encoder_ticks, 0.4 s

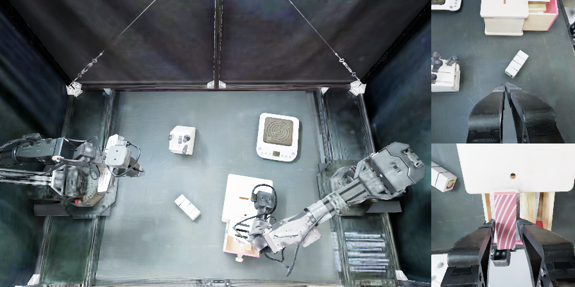R joints 28 9 3 -15 73 136, -157 -73 155, 18 18 -97, -21 -95 -22, 24. L joints 4 -51 42 -8 54 11, -3 220 268, -7 -70 -71, -100 9 0, 0. Camera -214 21 1057, 35 -1 -94, -1 -100 1
2365,2148,2081,1877,2882,3592,24,2098,1473,2522,1958,2666,2169,0

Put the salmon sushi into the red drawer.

2388,2164,2056,1871,2883,3600,0,2098,1473,2522,1958,2666,2169,0
